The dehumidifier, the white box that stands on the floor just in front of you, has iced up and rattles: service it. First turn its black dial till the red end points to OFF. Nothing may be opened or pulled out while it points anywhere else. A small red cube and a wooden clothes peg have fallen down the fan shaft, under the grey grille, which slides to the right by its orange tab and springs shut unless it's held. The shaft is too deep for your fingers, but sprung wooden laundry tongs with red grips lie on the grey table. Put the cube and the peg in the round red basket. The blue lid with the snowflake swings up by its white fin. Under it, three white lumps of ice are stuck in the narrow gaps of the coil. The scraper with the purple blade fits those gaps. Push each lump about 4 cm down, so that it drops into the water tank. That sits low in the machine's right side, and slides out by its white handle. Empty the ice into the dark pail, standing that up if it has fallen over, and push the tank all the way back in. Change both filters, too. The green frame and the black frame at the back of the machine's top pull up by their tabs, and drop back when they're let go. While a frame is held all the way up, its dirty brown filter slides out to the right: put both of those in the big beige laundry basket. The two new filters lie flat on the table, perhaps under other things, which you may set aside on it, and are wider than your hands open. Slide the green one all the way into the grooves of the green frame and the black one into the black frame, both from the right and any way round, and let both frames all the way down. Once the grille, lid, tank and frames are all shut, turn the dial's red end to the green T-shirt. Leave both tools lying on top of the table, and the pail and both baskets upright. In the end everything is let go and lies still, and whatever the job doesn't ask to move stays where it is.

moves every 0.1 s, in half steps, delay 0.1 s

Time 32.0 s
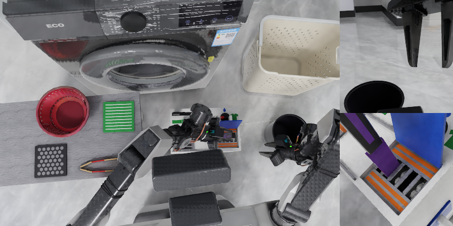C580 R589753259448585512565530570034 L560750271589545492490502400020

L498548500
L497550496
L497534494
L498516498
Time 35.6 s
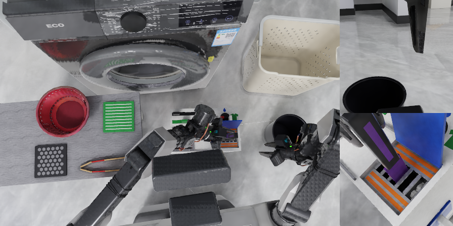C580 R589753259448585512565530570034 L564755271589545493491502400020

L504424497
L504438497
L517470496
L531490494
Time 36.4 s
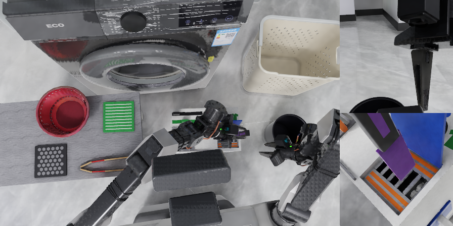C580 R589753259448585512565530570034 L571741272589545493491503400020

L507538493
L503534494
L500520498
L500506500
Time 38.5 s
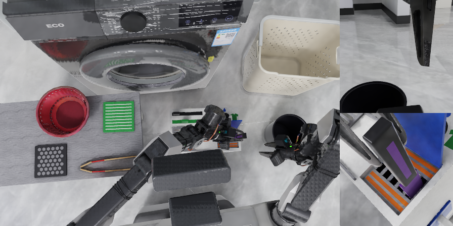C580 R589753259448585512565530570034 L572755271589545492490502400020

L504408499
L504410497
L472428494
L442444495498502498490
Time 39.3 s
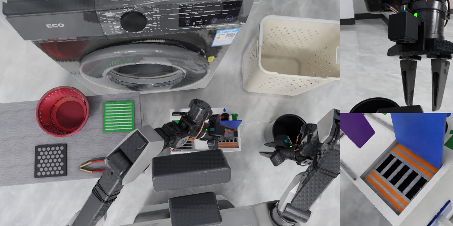C580 R589753259448585512565530570034 L554730270590543492490502401020

L417472500
L438478498
L468488498
L488496498
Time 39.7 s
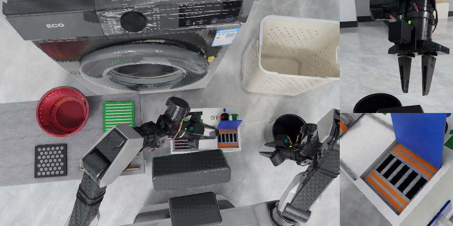C580 R589753259448585512565530570034 L540725271590543493491503400020

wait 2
L500504498
L500504498
hold
R488502515489506493500 L486478496
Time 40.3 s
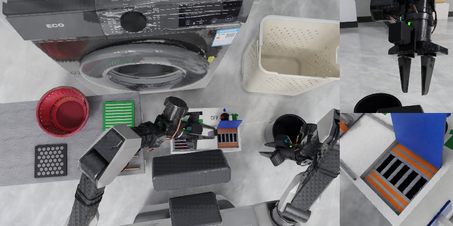C580 R589753259448585512565530570034 L539724271590543493491503400020

R474504531478514485500 L472454496
R450502558473516476500 L443420501488486500490
R438500573465522471500 L419402504475472503490
R420498591472530466500 L393404504461456509490
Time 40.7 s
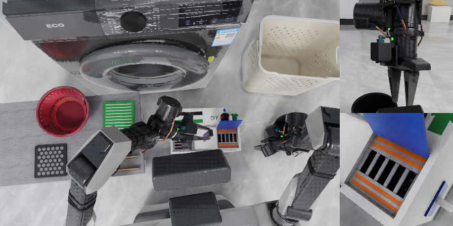C580 R584755264462592499580534550034 L531716269590543494496494400020

R413502600479538459500 L380412507450444514490
R406504601493540459500 L374420504446440513490
R407508597503544460500 L372422504444438511490
R429528566505530474500 L370428504445434507490
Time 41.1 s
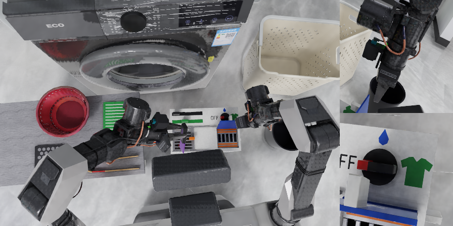C580 R570754284491599495598510515034 L508700270585553509535457417020

R453550538504514486500 L368432505447430505490
R486556496499508490500 L365442503447426503490
R495548477502502496500 L362448505447424501490
R500522450506498499500 L360456508450420500490
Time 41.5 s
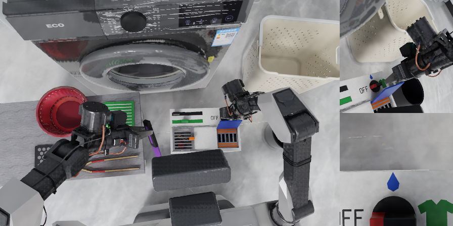C580 R562763290500600500600500503034 L482690269574563524567433470020

R502502436508498499500 L358466508450416498490
R501498428508498501500 L364482505454418494490
R501504432512500502500 L368494505458418495490
R502518434510500501500 L370508506461418493490
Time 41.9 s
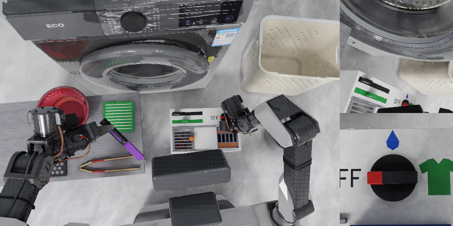C580 R562765280500600507600500503034 L455685270558572537563431535020

R502530434506498499500 L370516506463418491490
R505540446508498499500 L365530503463414487490
R504548450506498499500 L361542502464410485490
R507544461 L361558500466410486490
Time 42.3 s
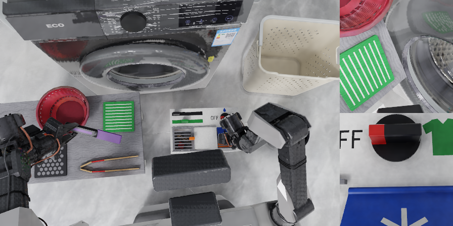C580 R562770270499599516600501503034 L430689271541579546522443579020

R506540469500498498500 L367564499468410484490
R502528482 L371572498472412480490
R504522484 L373576496476416481490
R501516492500500498500 L378584494480418481490
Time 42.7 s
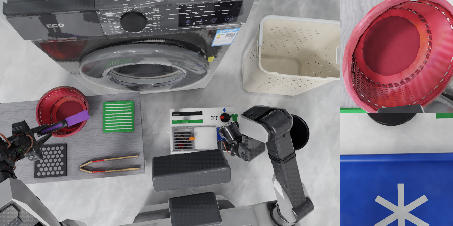C580 R562777266499598517600500503034 L404700271521584549461461583020

R501514494 L380588495482418484490
R501510494 L384590493486420482490
R502506496 L386592495488420482490
R502480496 L396594493490426485490
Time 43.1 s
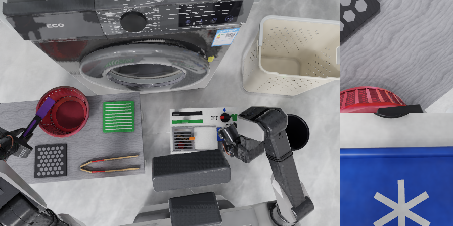C580 R562778265500598519600500503034 L380716271504588548415477548020

R501456494 L406594494494434485490
R493428507503486504500 L446596493495462491490
R484414516509470507500 L479598493496488498490
R477434525513442512500 L502582496
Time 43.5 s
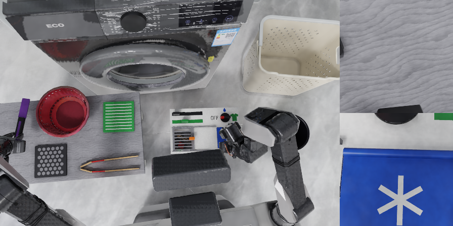C580 R562770264499599517599499511034 L364734271493589545402485514020

R468458530514418516500 L506566499
R474474529514414516500 L504546499
R476478527512412514500 L502536498
R476476531514412514500 L502522500498500498529
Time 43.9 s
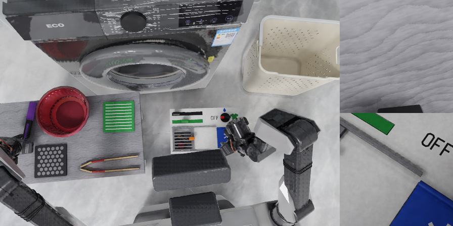C580 R556762268478596517573505568034 L365745271493589544402486514020

R473474535514414514500 L502510500498500500529
R478476533513426512500 L502502500500500500523
R480478532511434511500 L502502502500500500505
R485484524509450509500 L502502502
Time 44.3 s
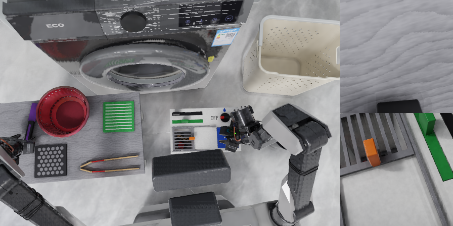C580 R551758272462592505518503598034 L365747270494590544402486514048

R489488521507466507500
R495494511504482502500 L502474500
R499498508 L500448500
L511432495499524508500
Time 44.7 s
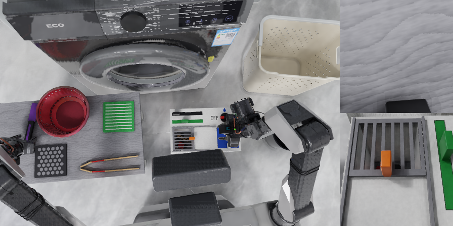C580 R549756275458591499497499600034 L366746270495590542402488514048

L520432488498548514500
L537456477498568516500
L544474469497584520500
L549486464498588518500
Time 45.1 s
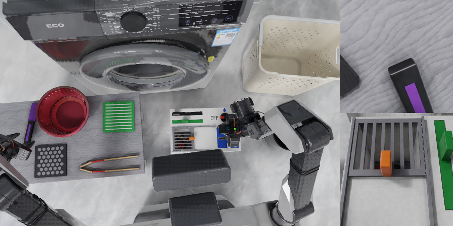C580 R549756275458591499497499600034 L371735267502591542419477554048

L553488462500588514500
L551490464504586515500
L553490466508586515500
L555492467513588512505
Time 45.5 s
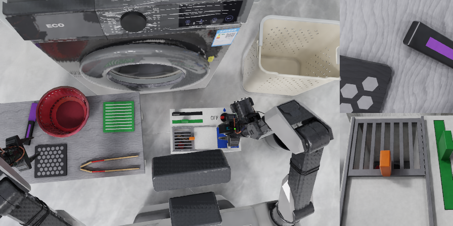C580 R549756275458591499497499600034 L382734260517592536475469592048

L554492469515588510505
L554494469517588510500
L556494471521588509500
L558496473525588507500
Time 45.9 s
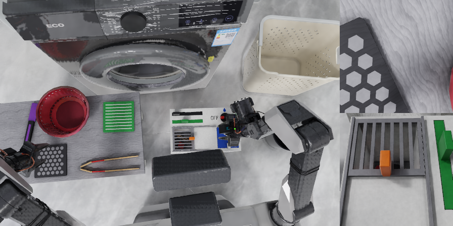C580 R549756275458591499497499600034 L393733253531590530542459581053

L560500475528590506500
L562502476532592504500
L561504478536592503500
L563506478538590501506
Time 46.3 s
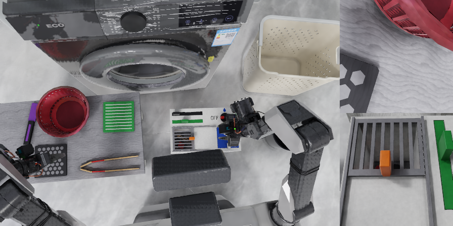C580 R549756275458591499497499600034 L404733248544586524584451523053

L565508480542590499506
L565510480547588498500
L565510480547586496500
L563512482551584494500
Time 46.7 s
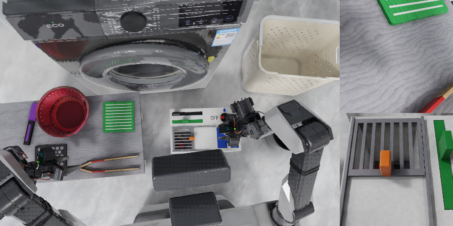C580 R549756275458591499497499600034 L417734245557580517575458449058

L562514486555584493500
L556516485549570492500
L552514488545560492500
L540510489535546492500
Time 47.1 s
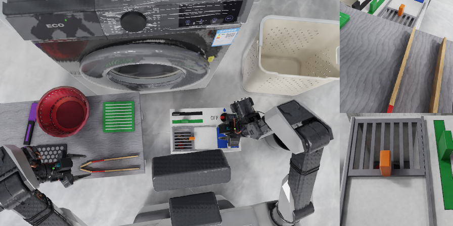C580 R549756275458591499497499600034 L427736243566574512535483408058

L529506492523532495500
L515504496510516497500
L506502499504504499500
hold
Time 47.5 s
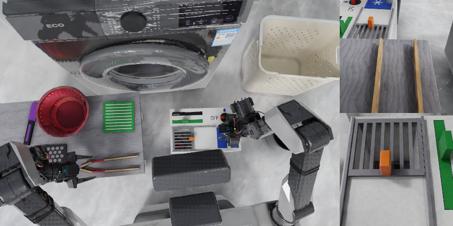C580 R549756275458591499497499600034 L433738241571570508511500401058

hold
hold
hold
R480508495499500504500 L508508503502500486500
R463518491499500508500 L514516504502502472500
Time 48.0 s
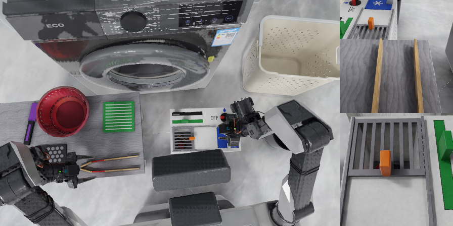C580 R549756276457590500497499600034 L433738241573568509510502401058

R434534481498500516500 L512534502498500471500
R415546473495498520500 L510544503497498477500
R414554465494496517500 L506542501498500488500
R417554467494498515500 L502540500
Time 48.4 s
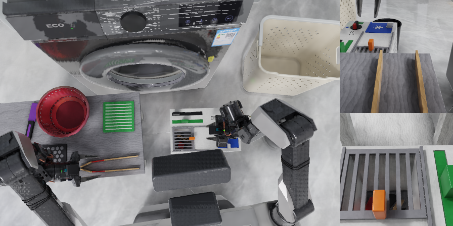C580 R535762275447585501498497600034 L436744242583555509510500401058

R443554477495498509500 L500524500500500498491
R464556483 L500512500500500500491
R479550489 L500506502500500500483
R485542492 L500502502500500500487
